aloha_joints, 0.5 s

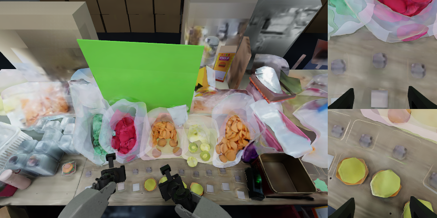R joints 9 -24 49 109 -37 -43 -34, 335 42 146, 50 29 -82, 46 -89 -3, 60. L joints -20 41 -20 -110 68 30 -48, 386 304 134, 48 12 -87, 21 -98 -2, 59. Torso joints -100. Base. Camera 159 59 943, 63 0 -78, 0 -100 0
[-0.355, 0.711, -0.355, -1.917, 1.193, 0.532, -0.832, 0.66, 0.152, -0.421, 0.858, 1.897, -0.653, -0.745, -0.592, 0.66, -0.100, 0.000, 0.000, 0.000]

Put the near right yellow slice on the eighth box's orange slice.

[-0.355, 0.711, -0.355, -1.917, 1.193, 0.532, -0.832, 0.66, 0.300, -0.465, 0.710, 2.112, -0.817, -0.883, -0.772, 0.66, -0.100, 0.000, 0.000, 0.000]
